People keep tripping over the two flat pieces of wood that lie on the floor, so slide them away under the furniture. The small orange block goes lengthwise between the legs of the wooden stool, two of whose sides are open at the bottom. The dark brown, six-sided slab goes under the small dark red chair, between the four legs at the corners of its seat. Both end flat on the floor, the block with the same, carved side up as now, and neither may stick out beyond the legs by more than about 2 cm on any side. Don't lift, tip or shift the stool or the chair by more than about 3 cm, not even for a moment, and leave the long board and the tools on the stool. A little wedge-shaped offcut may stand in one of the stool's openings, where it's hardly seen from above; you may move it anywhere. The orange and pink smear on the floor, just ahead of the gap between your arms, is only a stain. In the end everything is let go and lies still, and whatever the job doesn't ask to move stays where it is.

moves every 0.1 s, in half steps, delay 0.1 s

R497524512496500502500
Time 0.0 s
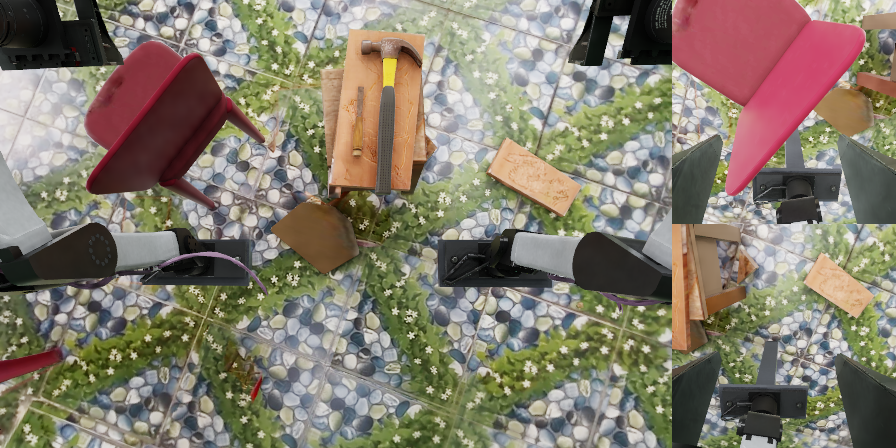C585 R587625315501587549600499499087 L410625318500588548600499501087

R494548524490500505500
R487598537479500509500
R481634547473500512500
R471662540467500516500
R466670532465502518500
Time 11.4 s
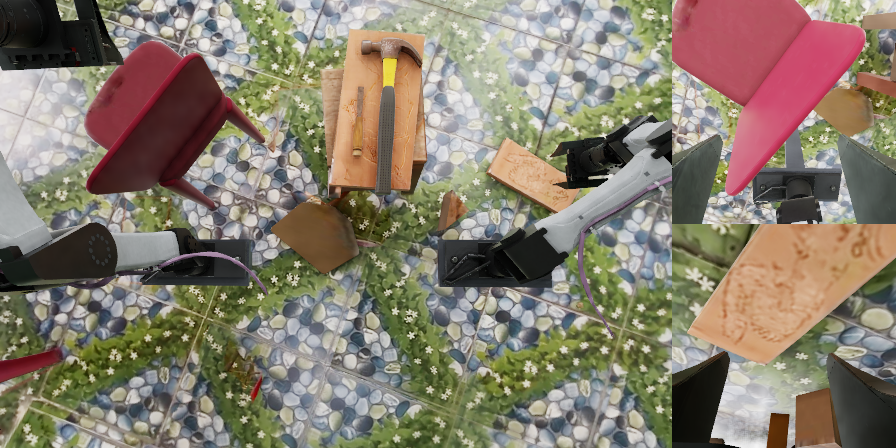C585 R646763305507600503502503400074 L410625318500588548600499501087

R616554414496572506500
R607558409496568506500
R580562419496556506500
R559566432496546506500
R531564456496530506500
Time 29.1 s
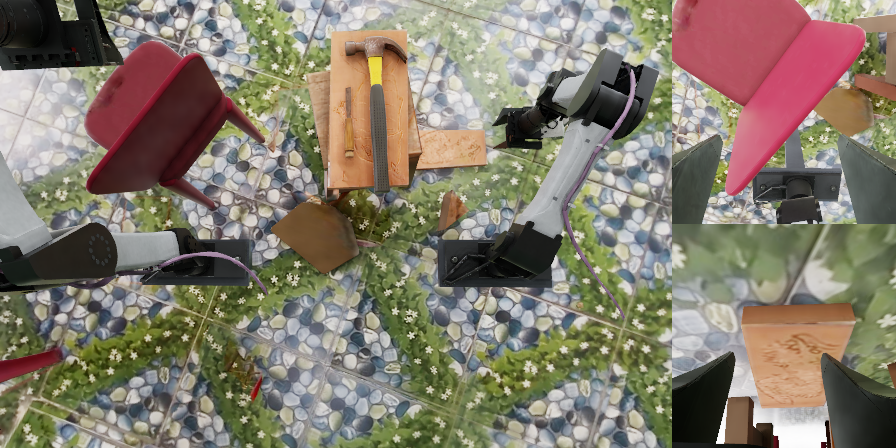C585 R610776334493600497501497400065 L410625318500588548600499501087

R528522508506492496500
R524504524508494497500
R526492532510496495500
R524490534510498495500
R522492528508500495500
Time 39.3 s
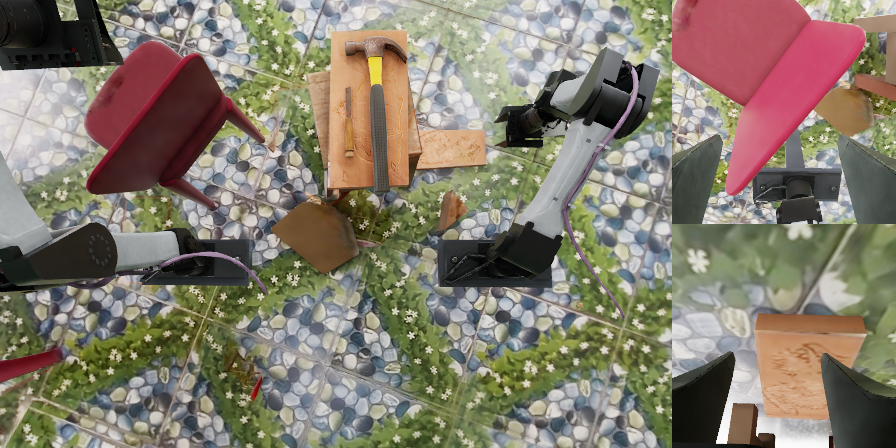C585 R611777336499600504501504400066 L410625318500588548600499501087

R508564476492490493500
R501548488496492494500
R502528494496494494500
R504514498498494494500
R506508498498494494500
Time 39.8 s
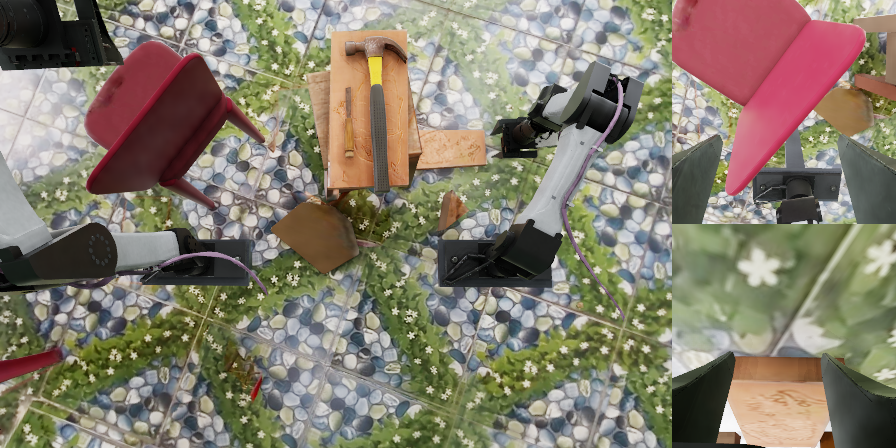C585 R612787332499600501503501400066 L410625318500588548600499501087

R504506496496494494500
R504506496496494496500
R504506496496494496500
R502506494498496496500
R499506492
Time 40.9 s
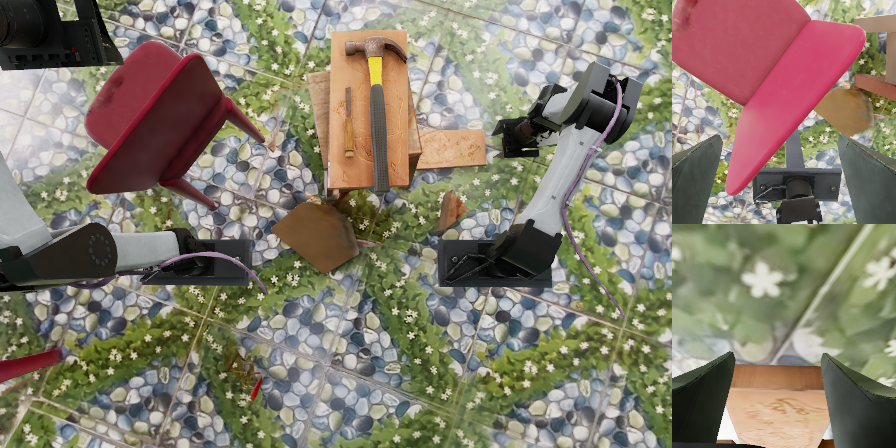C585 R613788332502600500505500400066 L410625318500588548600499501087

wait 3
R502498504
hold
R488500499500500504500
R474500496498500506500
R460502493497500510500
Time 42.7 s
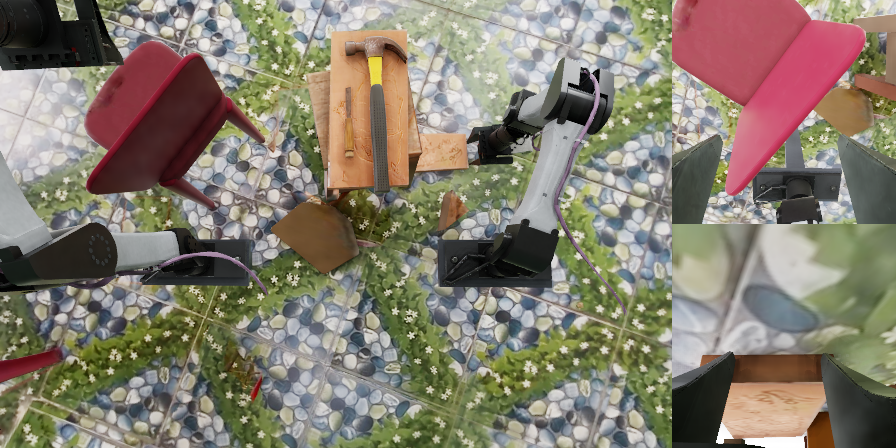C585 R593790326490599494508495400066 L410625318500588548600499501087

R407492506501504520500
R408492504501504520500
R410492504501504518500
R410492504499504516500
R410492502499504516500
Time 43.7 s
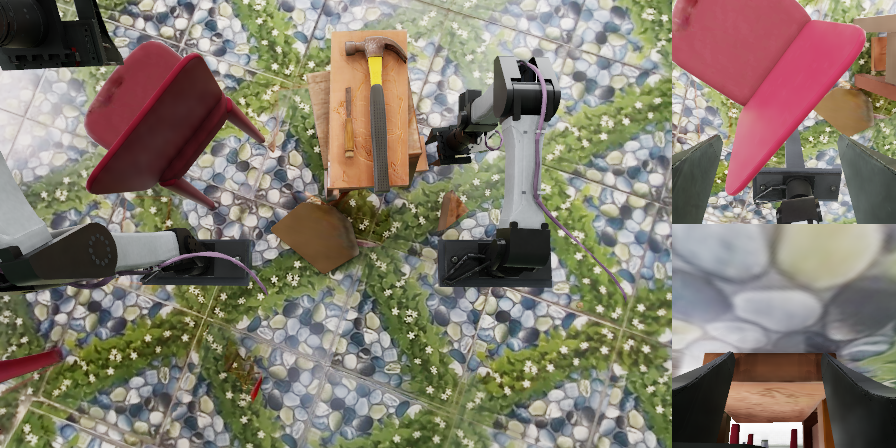C585 R562790326482598494515496401066 L410625318500588548600499501087

R416492498497506512500
R428492497497508512500
R438492496497508512500
R459490507499508510500
R473490520501508510500
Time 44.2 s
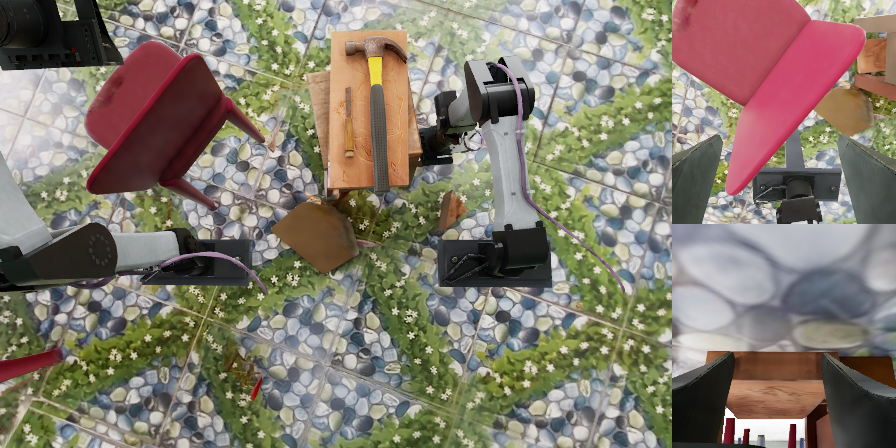C585 R549789325481598494517497401066 L410625318500588548600499501087

R481490521501508510500
R483490521503506510500
R483490521503506510500
R483490521501506510500
R485490519501506510500
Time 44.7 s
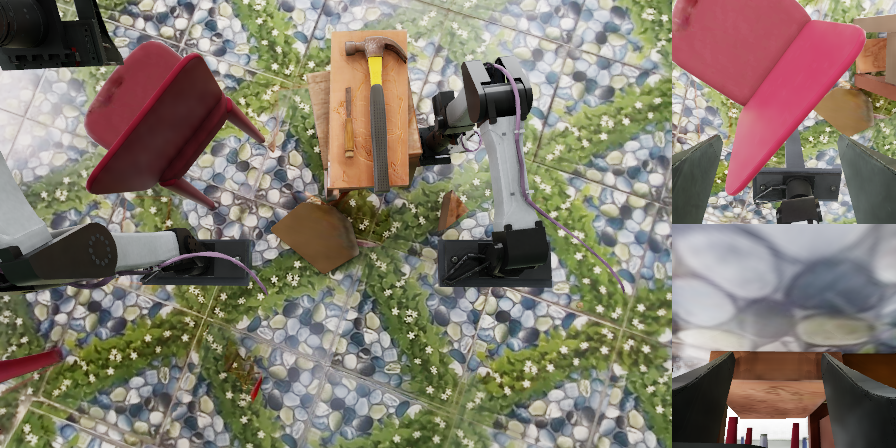C585 R548789326480598494516497401066 L410625318500588548600499501087

R485490519501506510500
R487492515501504508500
R491492509500502506500
R496496506
R498498504
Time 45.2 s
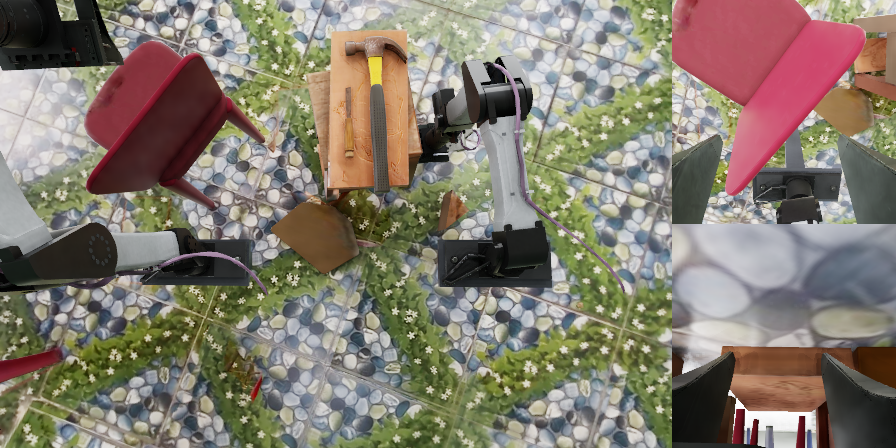C585 R546788328476597496514499401066 L410625318500588548600499501087

hold
hold
hold
R519478521506500498500 L526508502500510500500
R535454547510500499500 L552516504498520500500
R559434546510500499500 L598534501496536500500
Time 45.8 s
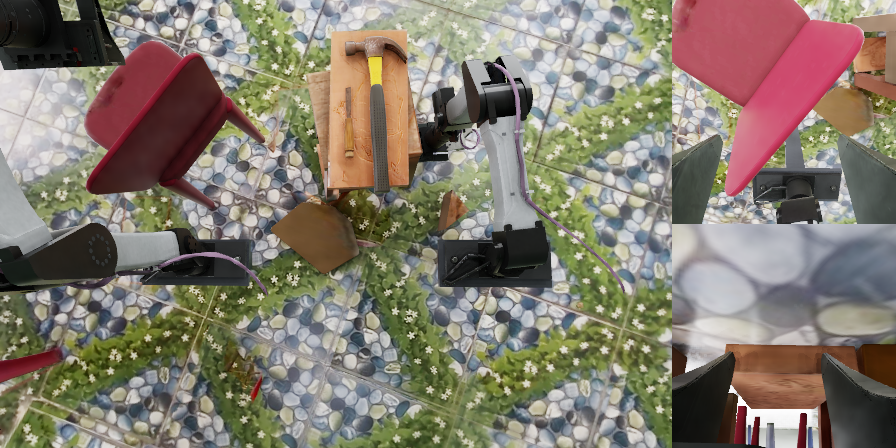C585 R546788329475597496513499401066 L412626319502588547600499499087

R583418552512498497500 L627542495496546500500
R594412537510496495522 L646550478496552502473
R593416514506492494522 L651554464494554502473
R581426494502490496512 L648560448492552503485
R569432487500488496500 L640564442492550505500
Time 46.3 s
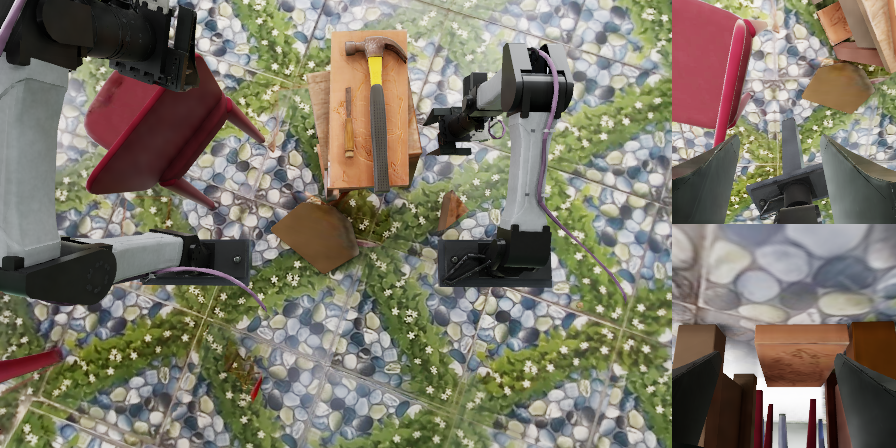C585 R561775333474596496509499400086 L441637316519590539592498460060

R553440494502488494500 L633570429491548507500
R540444503506490494500 L626572421491548507500
R529458510509490493500 L617574408491546509500
R522472508507492492500 L609578403493546512500
R520482505504494494500 L600586395493544514500
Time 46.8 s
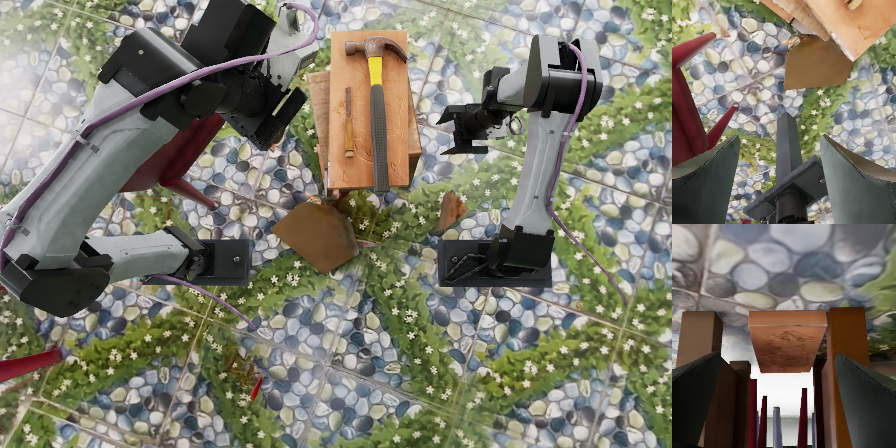C585 R567767331473596495511498401087 L471652300528593523568498427060

R518484503504494494500 L594594392493542518500
R518484503504496494500 L582602387493538520500
R518484505505496492500 L574604385495536520500
R518486507505496492500 L562610382497532520500
R513490509504498494500 L558612382499530520500
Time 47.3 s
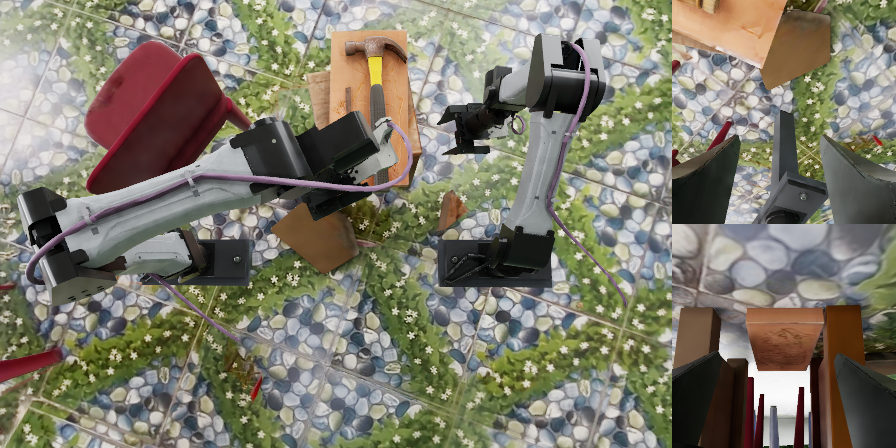C585 R568765331474596495513498401087 L492670275526596510538499407060

R510496503 L548622385501526520500
R504502498 L542626389501524520500
R502504496 L533636398503518518500
L533642406503514516500
L525652422505508516500
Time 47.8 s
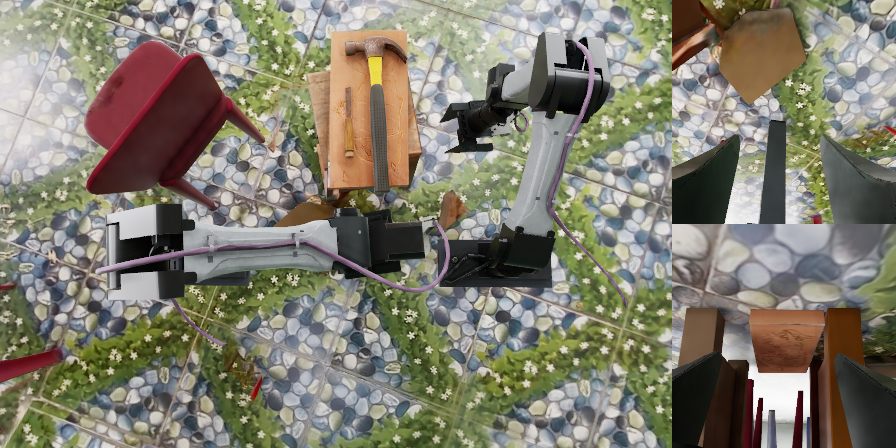C585 R569764332476597496514499401087 L505695250519598504515501401060

L523660433505504514500
L525666458503498510500
L517608479504494506500
L510548497504494504500
L518500499502496496500
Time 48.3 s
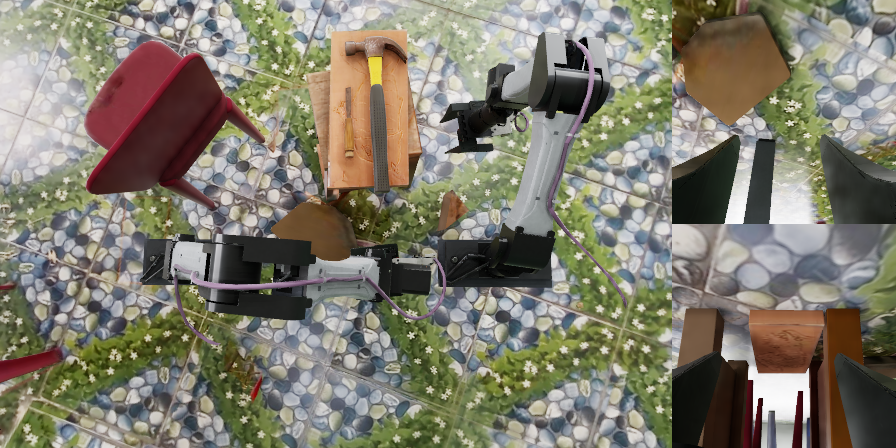C585 R569764331476597495514499401087 L508726240509600504510503401060

L522492498502496494500
L514496499
L514496499
L510498499
L504500498
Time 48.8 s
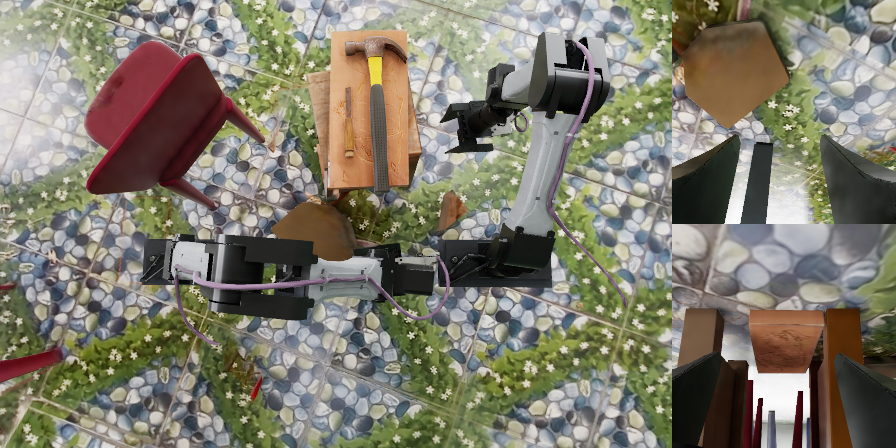C585 R569764331476597495514499401087 L510725240511599505512503401060

hold
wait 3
L498504500
L498504500
L498504500
hold
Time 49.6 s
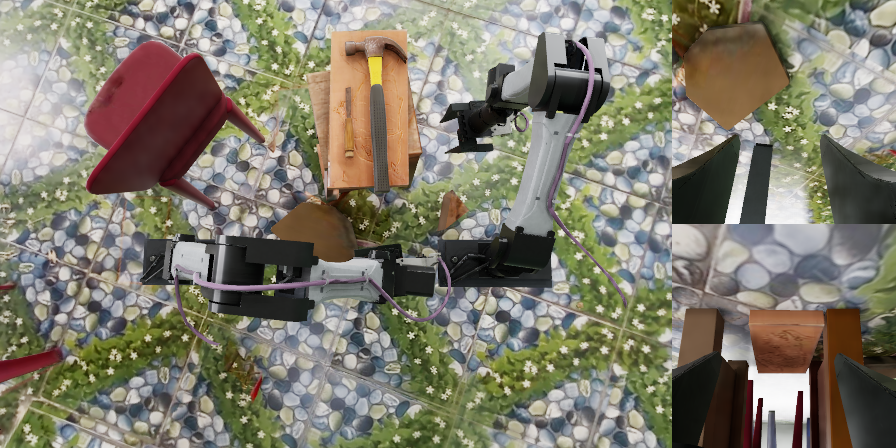C585 R569764331476597496514499401087 L511725239511599505512504401060

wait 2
L493524510500498498500
L487548519498496498500
L479594545498490502500
L463630566497486508500
L468668590497482512500
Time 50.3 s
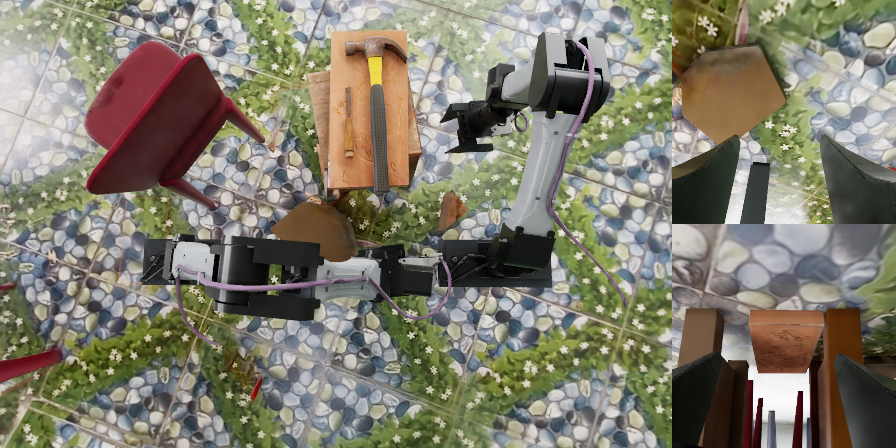C585 R569764331476597496514499401087 L515730239521598504512502401060

L468708614495474520500
L467748634496468530500
L473784655498460532500
L474818667498454534500
L500500500500500500500
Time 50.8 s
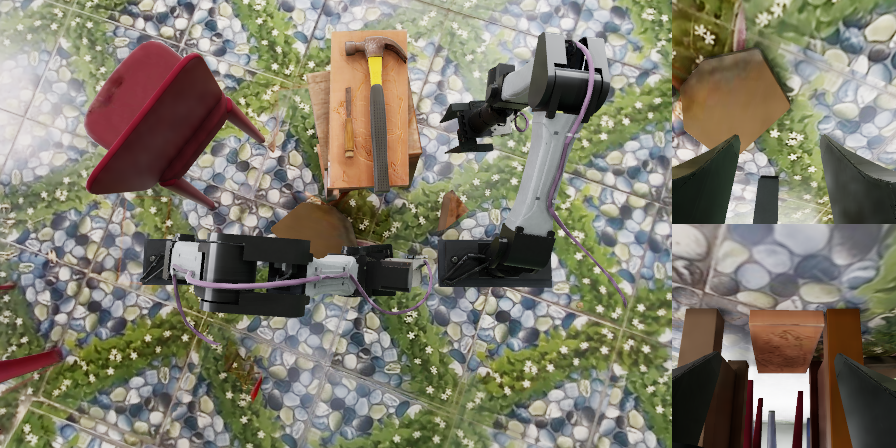C585 R569764331476597496514499401087 L511733239529596501505499400060

L500500500500500500500
L509428463499512486500
L562448478496506474500
L518474499497500492500
L508480503496498494500
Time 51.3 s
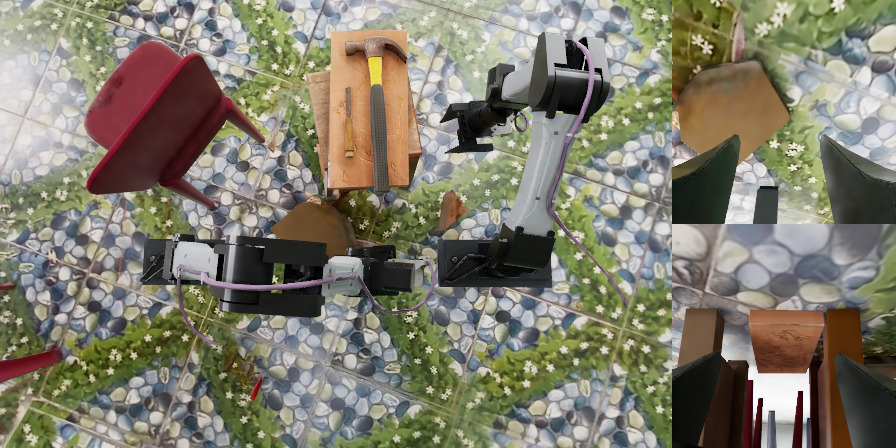C585 R569764331476597496514499401087 L512737240528596502505501400060

L508480503496498494500
L499496508496498496500
L489510513
L478540529498494500500
L467566542498492506500
L474596556497488514500
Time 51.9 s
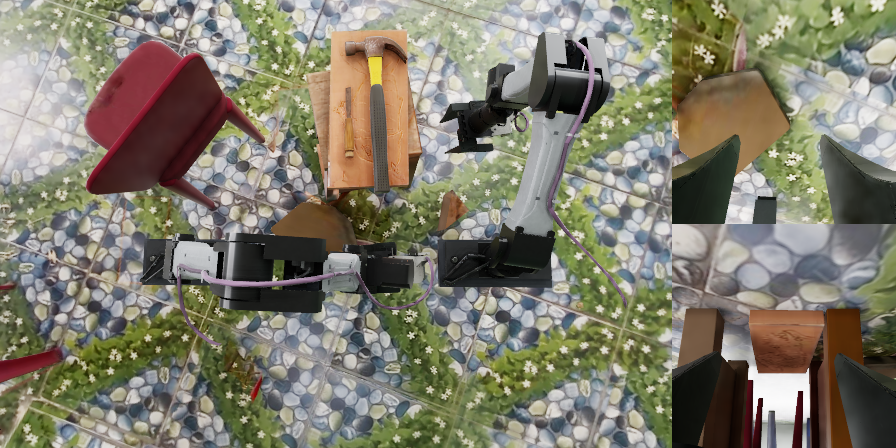C585 R569764331476597496514499401087 L514738242533594502508499400060

L473618566496484522500
L497618566497484518500
L524606562497486510500
L526606558495488510500
L518610555495488512500
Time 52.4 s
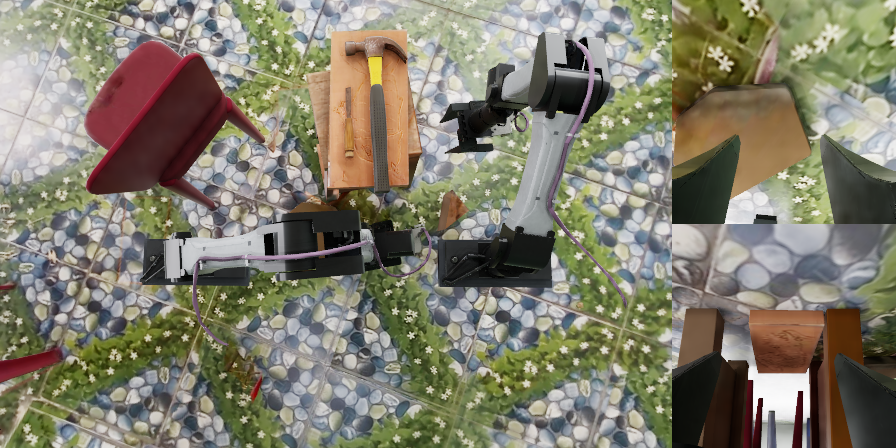C585 R569764331476597496514499401087 L515759255525597504521499402060

L501608546495490512500
L493602538495492512500
L486588523495496510500
L485578517495498508500
L479564511497500508500
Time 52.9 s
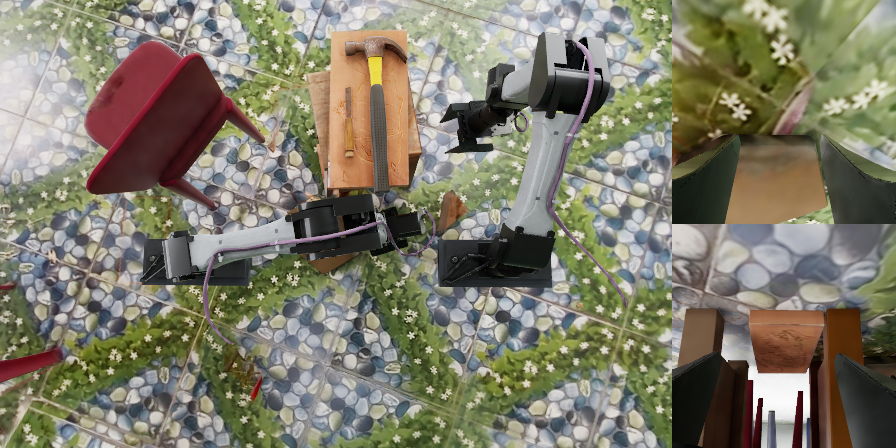C585 R569764331476597496514499401087 L520777263521598505529498404060

L477556506498500506500
L476540504498500506500
L478528502498502506500
L482520505
L484518505
